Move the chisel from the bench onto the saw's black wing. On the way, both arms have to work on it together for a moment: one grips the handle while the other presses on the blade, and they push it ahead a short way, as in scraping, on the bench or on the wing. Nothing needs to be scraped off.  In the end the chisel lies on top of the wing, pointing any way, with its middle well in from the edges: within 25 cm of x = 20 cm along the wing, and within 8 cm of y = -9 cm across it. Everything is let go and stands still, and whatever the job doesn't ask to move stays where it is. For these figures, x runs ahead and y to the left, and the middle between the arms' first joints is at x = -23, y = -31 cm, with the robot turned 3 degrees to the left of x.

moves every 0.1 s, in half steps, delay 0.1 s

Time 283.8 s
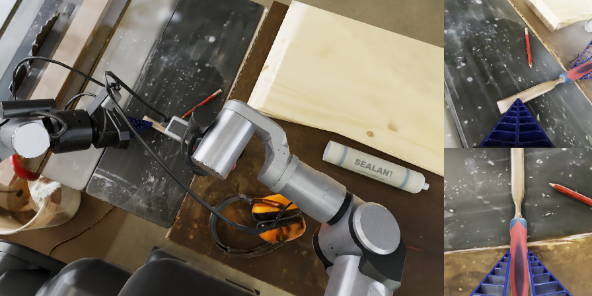C578 R488723288478597512547500588025e550655241 L455723307577558527552466422000e362650245

R488500507e491486509 L484506504
R489500506e491484509 L486506503
R490500507 L486506503
R490502507 L484506504
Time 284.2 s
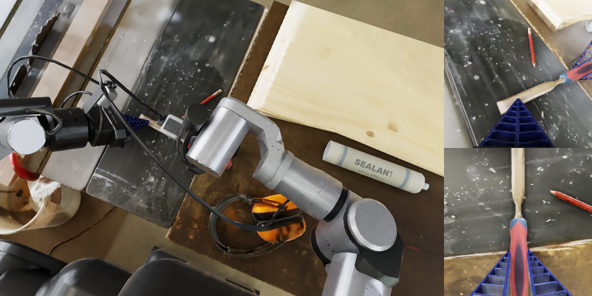C578 R485723289478597512547500588025e548654242 L453723308577558527552466422000e362651244

R490502507 L484506504
R490500507 L487506505
R494500506 L490506503
R494500506 L489506501
